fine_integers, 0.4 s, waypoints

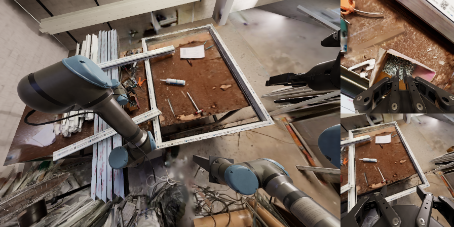R 379 -368 568, 48 0 -87, 2 -100 1, 87. L 464 510 64, 0 0 -100, -60 -80 0, 15. Camera 84 -5 904, 35 12 -93, 14 -99 -8
37908,-36787,56783,30331,399,7843,8728,46368,51004,6431,29811,-9860,62,1467

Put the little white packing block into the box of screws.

37908,-36787,56784,30332,399,7843,8730,47454,52745,12134,29691,-11043,-216,3366
